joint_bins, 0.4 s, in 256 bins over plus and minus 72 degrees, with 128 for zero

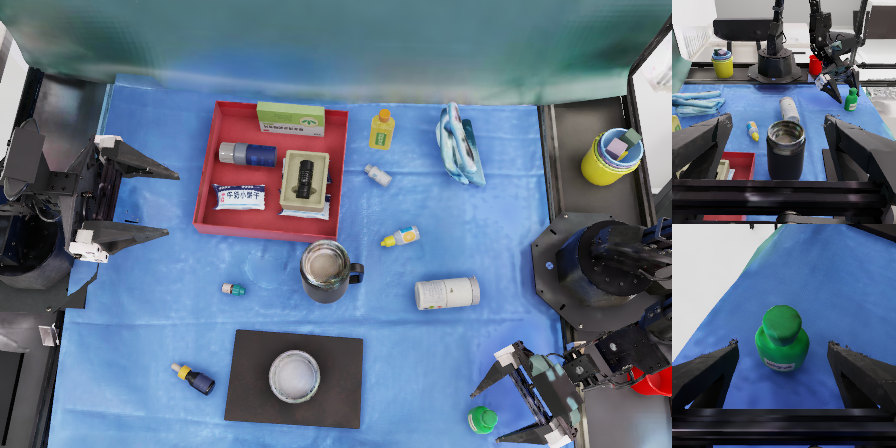R joints 73 7 71 50 -48 -8, -235 -271 41, -41 73 -55, 88 48 -1, 65. L joints -2 -59 69 1 -8 -1, -9 185 301, -3 -100 -6, -100 3 -1, 69. Camera -272 -29 942, 35 0 -94, 3 -100 1

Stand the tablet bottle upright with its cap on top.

118 93 130 151 169 109 238 128 128 128 128 128 128 253
